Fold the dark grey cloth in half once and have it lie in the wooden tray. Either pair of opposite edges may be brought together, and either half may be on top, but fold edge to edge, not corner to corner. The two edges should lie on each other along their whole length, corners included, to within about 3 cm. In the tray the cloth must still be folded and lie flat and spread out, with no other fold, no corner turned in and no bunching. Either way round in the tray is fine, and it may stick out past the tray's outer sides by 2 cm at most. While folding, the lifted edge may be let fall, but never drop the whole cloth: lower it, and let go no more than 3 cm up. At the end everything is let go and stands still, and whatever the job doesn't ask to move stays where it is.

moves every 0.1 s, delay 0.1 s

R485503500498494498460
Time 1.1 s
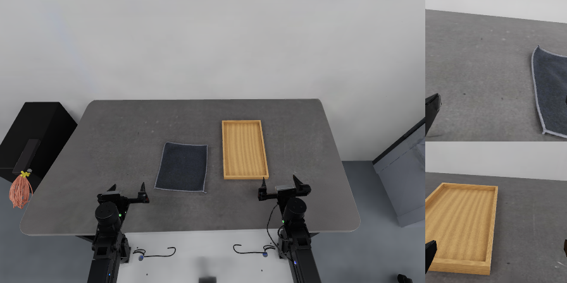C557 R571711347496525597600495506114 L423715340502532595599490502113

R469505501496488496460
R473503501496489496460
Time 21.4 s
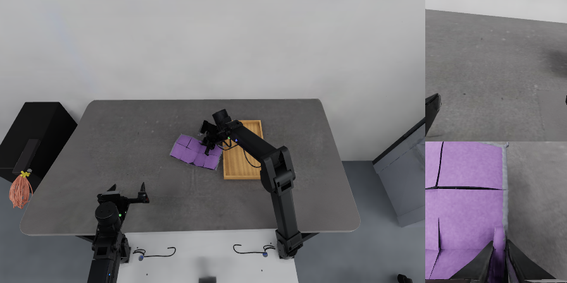C557 R495721392440577522536502593009 L423715340502532595599490502113

R536493508502523501492
R536493509502523501492
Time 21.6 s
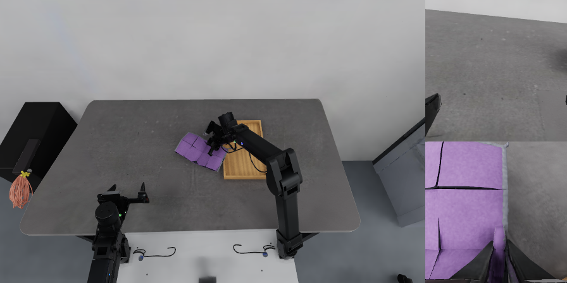C557 R502721393444577530549502587009 L423715340502532595599490502113

R537493508502522500492
R537494508503522500492
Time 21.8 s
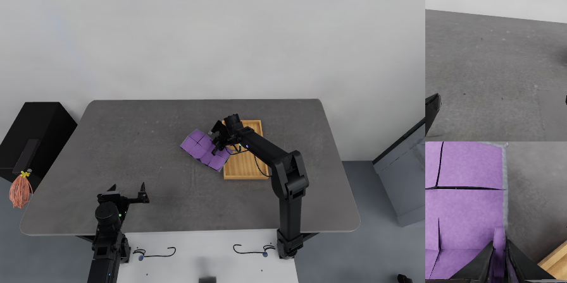C557 R508720394448577537560502580009 L423715340502532595599490502113

R538494507503523500492
R538493508503523501492
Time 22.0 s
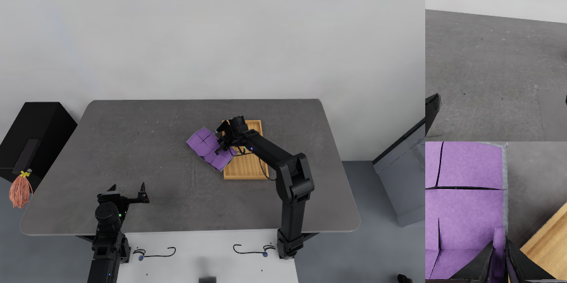C557 R515720394454577544570501571009 L423715340502532595599490502113

R538493508502523501492
R538493507502523500492
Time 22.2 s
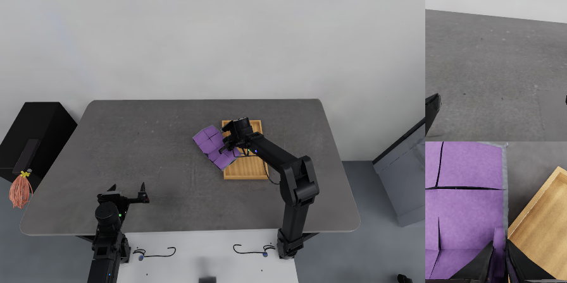C557 R522720395461577550579500561009 L423715340502532595599490502113

R539494506502523500492
R539494506503522500492
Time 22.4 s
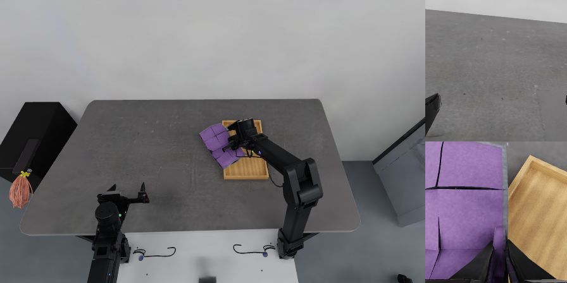C557 R529720396468577555587500550009 L423715340502532595599490502113

R540494506503523500492
R539494506503523500492
